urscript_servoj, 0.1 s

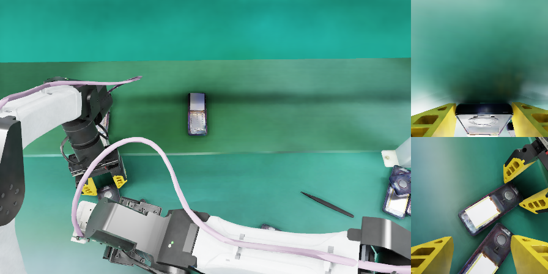R joints 74 110 78 -21 9 -8, 163 157 106, 31 54 -78, 95 -25 21, 50. L joints -12 121 79 -71 12 -28, 273 216 14, -41 -13 -90, 31 -95 -1, 45. Camera 13 0 763, 45 -1 -89, -2 -100 0
servoj([1.2859, 1.9120, 1.3633, -0.3624, 0.1505, -0.1456]) # right
rq_move(121) # right
servoj([-0.2101, 2.1084, 1.3791, -1.2357, 0.2126, -0.4827]) # left
rq_move(133) # left

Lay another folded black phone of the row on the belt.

servoj([-0.2497, 2.1011, 1.4356, -1.3518, 0.1363, -0.3834]) # left
rq_move(174) # left
